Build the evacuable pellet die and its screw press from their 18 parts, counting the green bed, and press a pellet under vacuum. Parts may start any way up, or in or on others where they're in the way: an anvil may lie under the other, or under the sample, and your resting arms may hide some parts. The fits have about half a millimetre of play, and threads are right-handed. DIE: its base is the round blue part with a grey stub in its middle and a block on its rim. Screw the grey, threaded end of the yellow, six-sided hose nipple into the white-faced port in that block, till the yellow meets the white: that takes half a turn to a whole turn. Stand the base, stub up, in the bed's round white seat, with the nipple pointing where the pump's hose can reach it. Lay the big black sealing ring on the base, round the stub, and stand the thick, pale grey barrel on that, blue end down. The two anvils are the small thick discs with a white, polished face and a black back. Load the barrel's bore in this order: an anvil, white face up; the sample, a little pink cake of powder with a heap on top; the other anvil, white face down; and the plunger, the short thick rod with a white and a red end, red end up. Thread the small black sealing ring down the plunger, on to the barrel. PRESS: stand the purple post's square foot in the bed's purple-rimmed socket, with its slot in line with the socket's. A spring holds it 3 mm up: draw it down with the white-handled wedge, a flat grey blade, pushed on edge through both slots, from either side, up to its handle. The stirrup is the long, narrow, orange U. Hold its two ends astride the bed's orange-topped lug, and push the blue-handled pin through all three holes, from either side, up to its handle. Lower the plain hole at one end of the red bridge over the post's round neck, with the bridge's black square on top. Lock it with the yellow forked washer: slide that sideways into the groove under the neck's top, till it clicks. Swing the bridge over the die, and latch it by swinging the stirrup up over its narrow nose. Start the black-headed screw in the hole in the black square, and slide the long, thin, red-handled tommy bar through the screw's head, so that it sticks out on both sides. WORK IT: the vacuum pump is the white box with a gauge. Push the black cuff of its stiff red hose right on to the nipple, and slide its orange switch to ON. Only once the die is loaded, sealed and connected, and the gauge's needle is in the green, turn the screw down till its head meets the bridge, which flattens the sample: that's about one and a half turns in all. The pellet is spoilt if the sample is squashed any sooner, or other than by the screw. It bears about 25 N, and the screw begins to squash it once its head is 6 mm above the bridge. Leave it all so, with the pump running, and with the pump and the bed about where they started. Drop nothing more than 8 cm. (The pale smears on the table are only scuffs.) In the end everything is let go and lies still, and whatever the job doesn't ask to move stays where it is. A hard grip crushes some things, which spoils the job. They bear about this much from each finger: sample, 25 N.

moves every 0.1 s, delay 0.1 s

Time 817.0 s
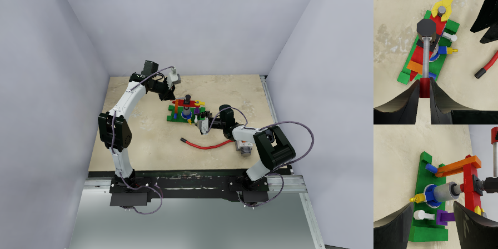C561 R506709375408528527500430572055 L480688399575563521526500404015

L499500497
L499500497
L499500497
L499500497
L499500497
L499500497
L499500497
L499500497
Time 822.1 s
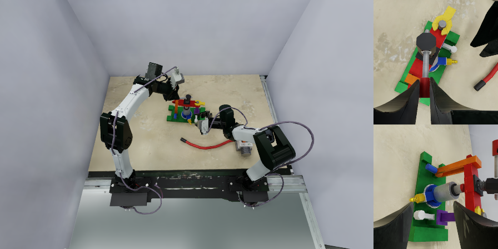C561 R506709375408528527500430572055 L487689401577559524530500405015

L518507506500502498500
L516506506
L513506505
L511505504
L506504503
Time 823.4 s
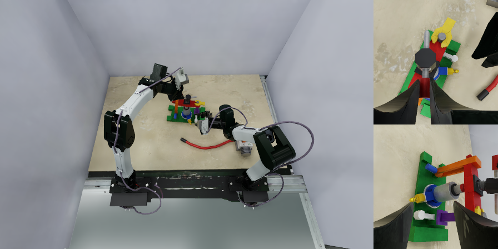C561 R506709375408528527500430572055 L492691402579557524528501404015

L501503501
L499502500
L497501500
L497501500
L497501500
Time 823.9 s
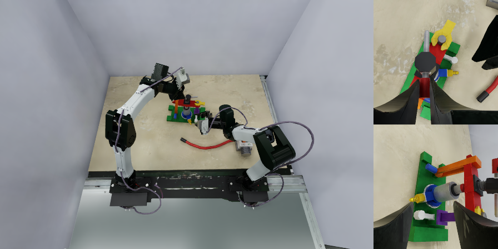C561 R506709375408528527500430572055 L493691403579557523528501404015

L497502499500500497500
L497502499502500494500
L495503498503500491500
L492502497504499490500
L489500496503498490500
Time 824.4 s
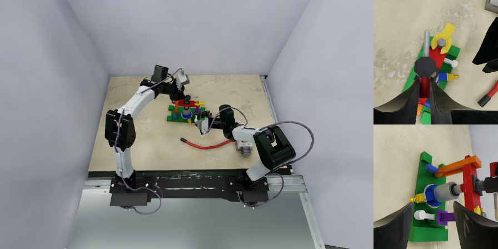C561 R506709375408528527500430572055 L494692403582551524527501404015

L489500496503498489500
L490500495502499490500
L490500495502499491500
L491500494501499493500
L492500494501499494500
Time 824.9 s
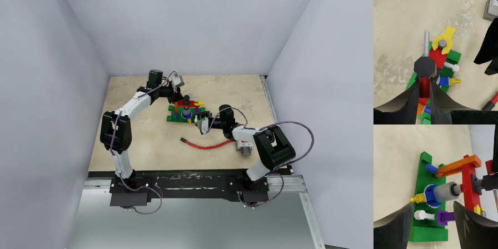C561 R506709375408528527500430572055 L492693403587541527528502404015

L492500494501499495500
L492500494501499496500
L492500495500499497500
L492499495500499497500
L492499495
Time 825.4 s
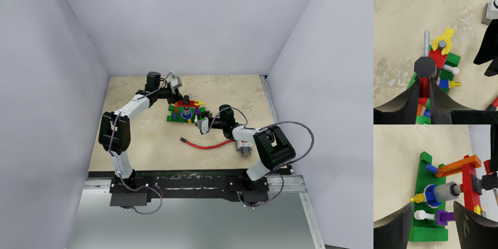C561 R506709375408528527500430572055 L492693403589536527528501404015

L492500495
L493499495
L493499495
L493499495
L493499495
L493499495
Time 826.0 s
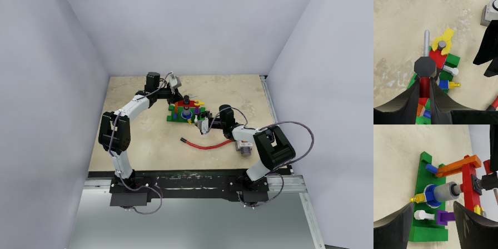C561 R506709375408528527500430572055 L492693402590535527528501404015

L493499495
L494499496
L495499498
L497499499
L496499499
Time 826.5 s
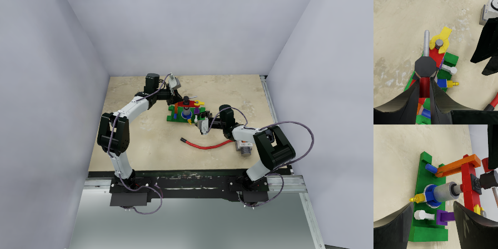C561 R506709375408528527500430572055 L491693401590534527528501404015

L497499499
L496499500
L496499500
L496499500
L497499499
L497499499
L497499499
L497499499
L495499498
L494499498
L492500498
L492501498
L493502498
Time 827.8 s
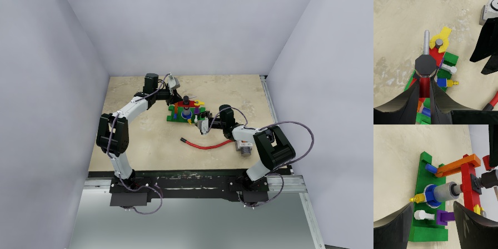C561 R506709375408528527500430572055 L490692401590534528529501404015

L494503497
L495503498
L495503498
L495503500
L495504500
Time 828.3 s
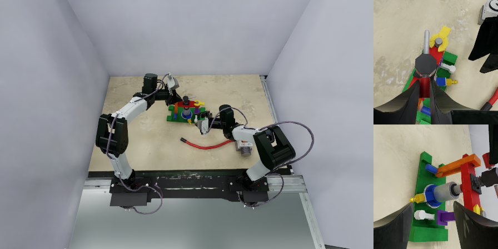C561 R506709375408528527500430572055 L490692400590533527528501404015

L495503500
L495504500
L495503500
L495503500
L495503500
L495504500
L495503500
L495504500
L496504500
L496504500
L498502500500499501490
L499501500
hold
